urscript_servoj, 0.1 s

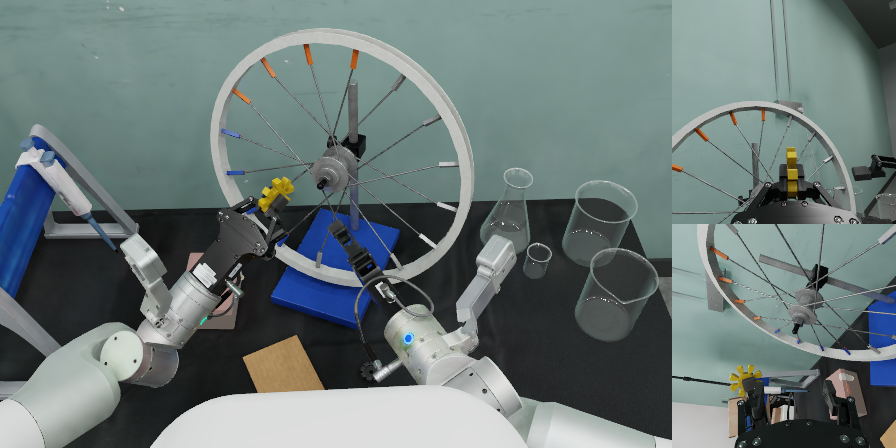R joints 48 36 -76 -109 123 -36 -19, 525 35 258, 86 50 -9, 8 -31 -95, 65. L joints -46 45 77 -75 -71 -53 -16, 566 130 299, 62 -62 48, -68 -73 -6, 9. Camera -8 4 890, 67 6 -74, 5 -100 -3
servoj([0.8384, 0.6257, -1.3313, -1.9056, 2.1481, -0.6251, -0.3322]) # right
rq_move(19) # right
servoj([-0.8081, 0.7783, 1.3387, -1.3113, -1.2392, -0.9239, -0.2755]) # left
rq_move(223) # left

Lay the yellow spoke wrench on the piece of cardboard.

servoj([0.8227, 0.5975, -1.3563, -1.8702, 2.1213, -0.6969, -0.3924]) # right
rq_move(109) # right
servoj([-0.8281, 0.7928, 1.3374, -1.2864, -1.1548, -0.9172, -0.1847]) # left
rq_move(255) # left
